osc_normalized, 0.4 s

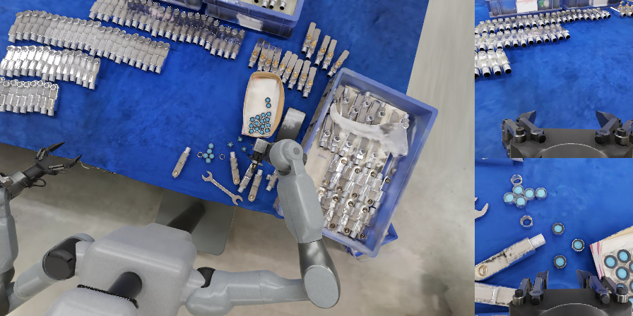R 483 -242 72, 3 33 -94, 100 -7 0, 44. L 292 450 120, 75 -32 -58, -37 -93 3, 89. Camera 398 -209 1053, 4 1 -100, 26 -97 0

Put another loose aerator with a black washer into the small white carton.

[0.008, 0.047, -0.129, 0.000, 0.002, 0.000, 0.02, 0.000, 0.000, 0.000, 0.000, 0.000, 0.000, -1.00]
